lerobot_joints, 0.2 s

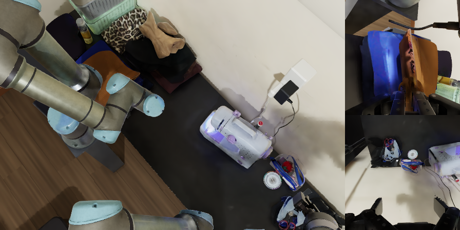R joints 45 -128 111 -96 -70 -41, 374 -403 522, 49 0 -87, -2 100 -1, 88. L joints 30 -102 144 -93 -74 -70, 240 352 160, -5 67 -74, -6 74 67, 10. Camera 71 -167 1397, 20 23 -95, 76 -65 0
{"right_j1.pos": 45.0, "right_j2.pos": -127.6, "right_j3.pos": 110.8, "right_j4.pos": -95.6, "right_j5.pos": -69.9, "right_j6.pos": -41.2, "right_grip.pos": 100, "left_j1.pos": 29.6, "left_j2.pos": -102.3, "left_j3.pos": 144.0, "left_j4.pos": -93.1, "left_j5.pos": -73.8, "left_j6.pos": -70.1, "left_grip.pos": 11}

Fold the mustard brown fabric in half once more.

{"right_j1.pos": 45.0, "right_j2.pos": -127.6, "right_j3.pos": 110.8, "right_j4.pos": -95.6, "right_j5.pos": -69.9, "right_j6.pos": -41.2, "right_grip.pos": 100, "left_j1.pos": 41.5, "left_j2.pos": -123.4, "left_j3.pos": 146.9, "left_j4.pos": -95.0, "left_j5.pos": -76.5, "left_j6.pos": -54.7, "left_grip.pos": 0}
